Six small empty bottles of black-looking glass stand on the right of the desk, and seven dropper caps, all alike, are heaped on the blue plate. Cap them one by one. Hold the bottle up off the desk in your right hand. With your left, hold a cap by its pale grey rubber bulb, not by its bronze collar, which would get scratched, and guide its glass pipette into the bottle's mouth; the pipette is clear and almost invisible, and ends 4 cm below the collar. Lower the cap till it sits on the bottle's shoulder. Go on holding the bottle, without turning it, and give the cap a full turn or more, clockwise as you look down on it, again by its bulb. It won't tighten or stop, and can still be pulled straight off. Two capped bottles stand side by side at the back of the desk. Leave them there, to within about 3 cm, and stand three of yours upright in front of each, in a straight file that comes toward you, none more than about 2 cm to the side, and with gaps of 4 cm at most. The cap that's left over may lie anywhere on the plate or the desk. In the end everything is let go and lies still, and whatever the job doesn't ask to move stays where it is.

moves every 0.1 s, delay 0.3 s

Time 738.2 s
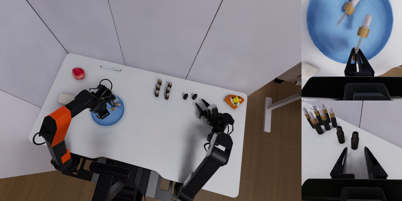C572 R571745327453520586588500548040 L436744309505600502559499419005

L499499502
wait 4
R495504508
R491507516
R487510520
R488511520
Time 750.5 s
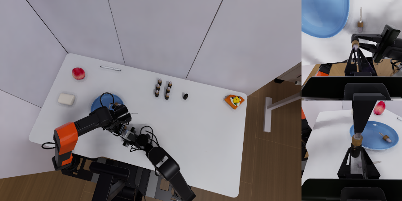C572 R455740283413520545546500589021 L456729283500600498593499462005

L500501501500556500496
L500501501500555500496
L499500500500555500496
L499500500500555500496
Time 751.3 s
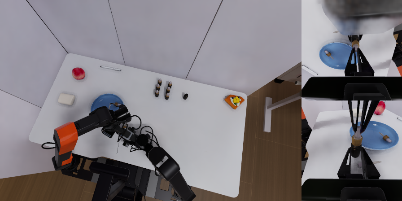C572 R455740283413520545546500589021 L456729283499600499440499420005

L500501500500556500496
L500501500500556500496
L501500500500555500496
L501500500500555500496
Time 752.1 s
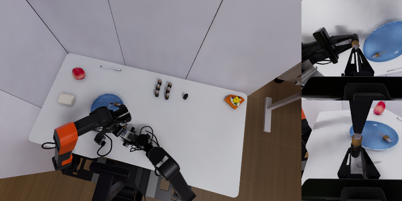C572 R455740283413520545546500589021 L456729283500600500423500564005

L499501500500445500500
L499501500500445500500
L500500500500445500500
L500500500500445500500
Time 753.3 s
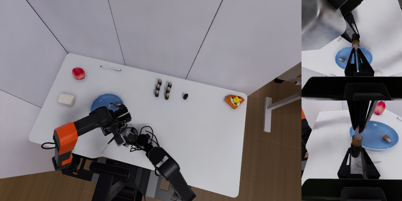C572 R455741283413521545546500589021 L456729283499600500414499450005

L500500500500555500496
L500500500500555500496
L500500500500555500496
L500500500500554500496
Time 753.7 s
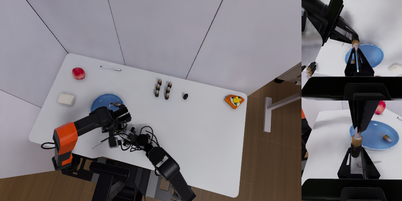C572 R455741283413521545546500589021 L456730283500600500401500485005

L500500500500530500523
L500499500500506500522
R500502500 L500494500500500500515
R500505500 L500489500
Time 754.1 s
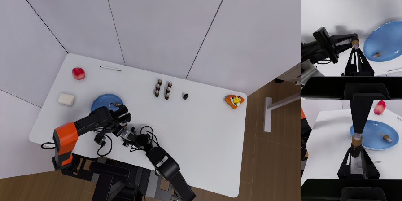C572 R455741283413521545546500589021 L456730283501600500425500566008

R511505510500507500490 L504489508502494499500
R521505520499513499490 L508493515503488497500
R540503535499523499490 L506498524504469496500
R553501544499530499490 L503499529504452496500
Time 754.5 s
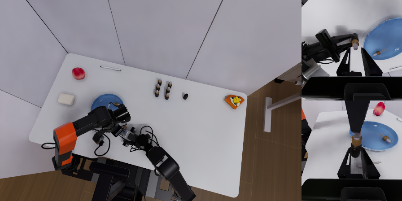C572 R455741284414519546547499588021 L456727283501600500426500567026

R561500547499532500490 L500501529503447496500
R563499547500531500490 L498503527503446496500
R564501547500530500490 L496504525503445496500
R564503547500529501490 L495504524503445495500
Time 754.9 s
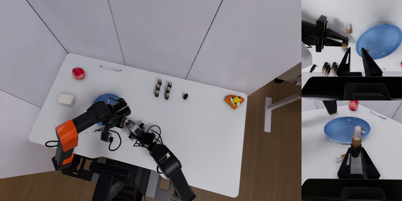C572 R471742297434522572573499568021 L458725292504600506402502521026

R558509549501524501490 L494505523503445494500
R553514549500520500490 L492506523503445494500
R538519540499513500490 L491508521502446494500
R523520529499507500490 L490510520502446494500
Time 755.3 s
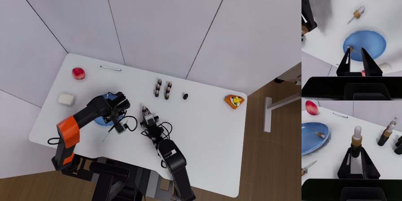C572 R494742316466520592594500535021 L457726301503599513419510442026

R511517516499503500490 L490512518503449494500
R505513507 L490512517503451494500
R502506503 L491511511501468496500
R501501502 L494510508501484498500
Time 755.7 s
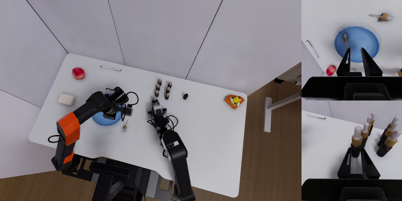C572 R507747329481519596598499520021 L454729309500598518488518402026

L496507503500493499500
L498502501
hold
hold
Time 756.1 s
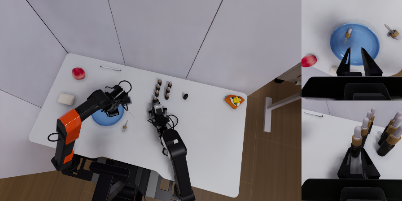C572 R507749330481520596598499519021 L452733314498598520529520406026

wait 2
L500499501501500501494
L501498502501501501494
L506504505505511507500
L511511509509520514500
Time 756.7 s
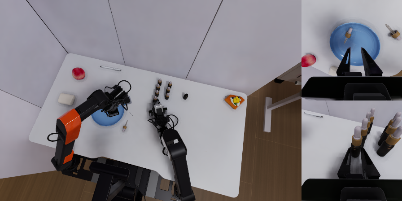C572 R508749331482520596598500519021 L451734314497598520530520407025

L515522507509523516500
L515528507508523516500
L508523503504514511500
L504517500501506505500
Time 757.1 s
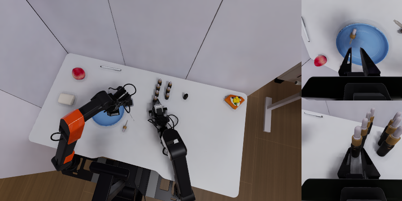C572 R508749331482520596598500519021 L452734316491596528515529405020

L501508500501502502500
L500502499
hold
hold
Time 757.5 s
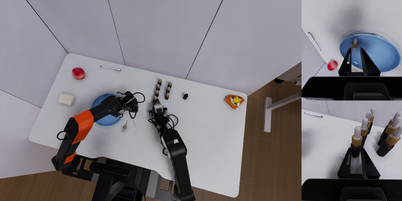C572 R508749331482520596598500519021 L456743319484591537490536407020

hold
hold
hold
hold
hold
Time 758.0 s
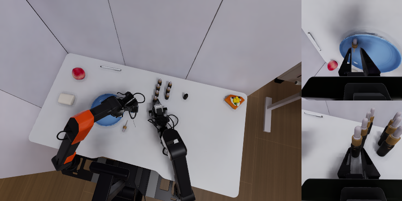C572 R508749331482520596598500519021 L455743319484591538490537407020

hold
R500501500500500500519 L499509504500502500500
R500501500500500500519 L497518507500503501500
R501499490499500499516 L494523508
R503498480497500499500 L493523509
R516494470495497498500 L494517507
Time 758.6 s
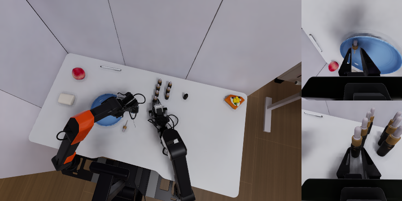C572 R508749331482520596598500519031 L456745320485591539487538408020

R527488465494495498500 L496511504
R548483476496494498500 L498505503499499500480
R561480488497492500500 L498503502499500500480
R572480499500494501500 L499503501499500500493
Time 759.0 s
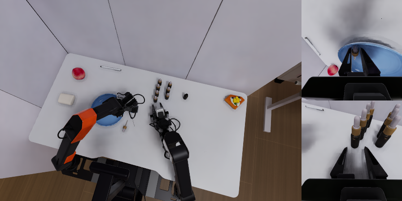C572 R509750324480525595598499521040 L455751322485591539486538408020

R574480503503495502500 L499502501
R576483508506495502500 L499499499
R579486511507495502500 L500497498
R563499516505498501500 L501490496
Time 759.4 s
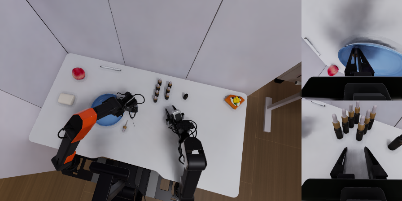C572 R530745318464530588593501538040 L455752323485591539486537408005

R545512519503500501500 L503485494
R518519517 L505482493
R505521515 L506480492
R499513508 L505484494
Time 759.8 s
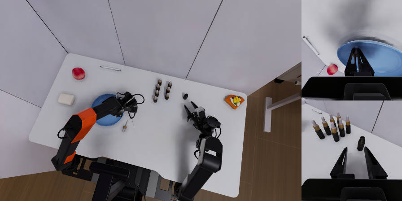C572 R555739322456521587589499545040 L454750322483591538486536408005

R497507503 L504488496
R497502501 L502494498
R498500501 L502497500
R498499500 L501498500
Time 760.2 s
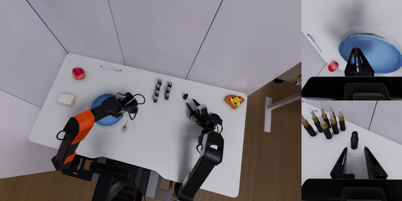C572 R558745327455521587589501545040 L455745319484591538486536408005

R497500500 L501498500
R498500500
hold
hold
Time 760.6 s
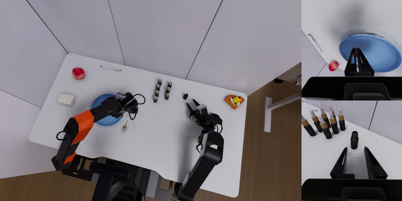C572 R558745327455521587589500546040 L455744319484591538486536408005

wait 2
R496504508
R492508516
R488511520
R488512520
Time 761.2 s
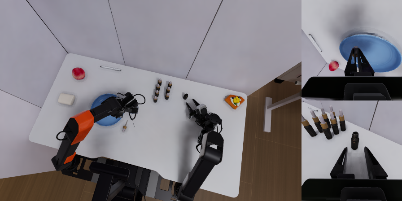C572 R557745327455521587589500546040 L456743319484591538486536408005

R491510515500499500492 L502496499502499496496
R494507510500499500492 L505493497503498493496
R497505505500500500463 L508485493503496487496
R499502502500500500467 L510482491504496483496
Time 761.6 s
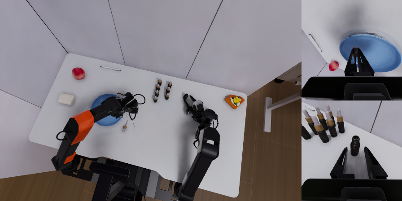C572 R554748334455520587589499546038 L456743319485591539487537408005

R500501500499500501479 L511476488505496479496
R500501500499500501479 L511473485504495477496
R503494495499500500479 L509470483504495476496
R505487490 L508471482504496476496
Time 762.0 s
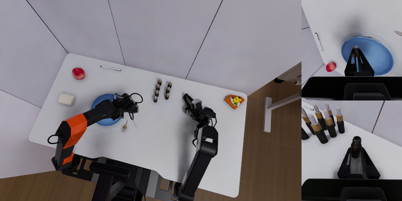C572 R553749336455520587589499546021 L460737317500590544501544410005

R495476483500497500490 L505471480503497476496
R484466478501495499490 L503472479502498476496
R459464478502491499490 L501472479501499476496
R438464479502488499490 L499472478500499476496
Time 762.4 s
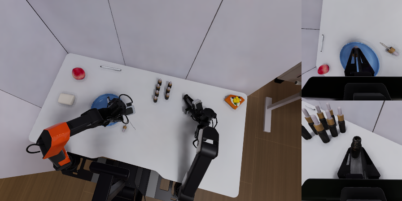C572 R553748333454522586588501547021 L464726311526583550523545414005

R424472479502487499490 L496473477500499476496
R422476479502487499490 L495474476500500476496
R422481476501486500490 L492476475500501477496
R423483474501486500490 L491477475499502478496
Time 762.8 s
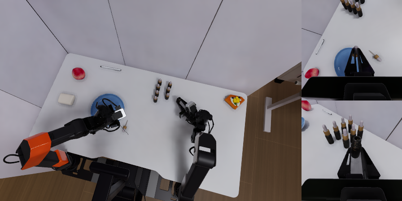C572 R537738326445523580583501556021 L465714303551569552540535415005

R424486470501486500490 L488479474499503478496
R424487467501486500490 L487481474499503478496
R426488462501487501490 L485485474499504480496
R428488459501487501490 L485488475499504482496
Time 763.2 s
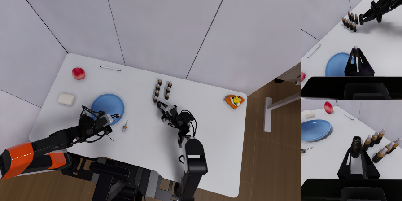C572 R508732317433522570572500569021 L463704294571549551549519415005

R431489454501486501490 L487495482499503487496
R433488452501486501490 L491500487499503492496
R439489451501488501490 L495503494499502497496
R443489451501489501490 L498504497
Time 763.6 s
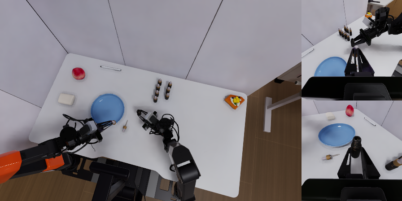C572 R481729304422522559560500580021 L458697285583528548549504413005

R460491463500492501490 L499502499
R474492476500494501490
R489493491
R495495497
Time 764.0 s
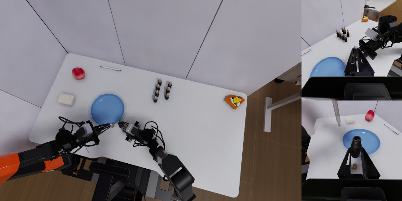C572 R459726287415521548549499587021 L456697283585525546547501412005

R499497500
R500497500
R500498500
R500498500
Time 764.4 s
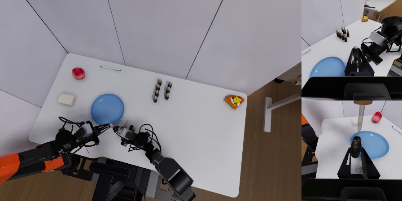C572 R455725283413521545546500589021 L456698283585525546547501412005

R500498500
hold
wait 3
L499504500
L498507500
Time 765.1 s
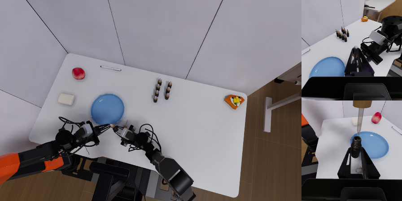C572 R455724283413521545546500589021 L456698283586525545547501412005

L498508500
L499507501
L500504501
L500502501
hold
